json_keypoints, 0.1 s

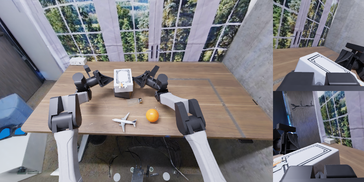R 623 71 121, 44 88 20, 90 -42 -12, 0. L 606 213 132, 55 -83 11, -80 -49 34, 0. Camera 17 32 637, 69 2 -72, 2 -100 -1
{"right": {"points": [570.4, -34.5, 96.6, 613.6, 74.9, 122.4, 631.6, 66.6, 119.9]}, "left": {"points": [540.2, 312.0, 119.6, 598.3, 207.8, 135.7, 614.3, 217.6, 128.8]}}

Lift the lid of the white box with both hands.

{"right": {"points": [560.3, -11.7, 100.0, 597.1, 100.0, 125.7, 615.6, 92.7, 123.3]}, "left": {"points": [540.1, 306.5, 121.4, 596.4, 201.5, 138.6, 613.1, 211.3, 131.9]}}
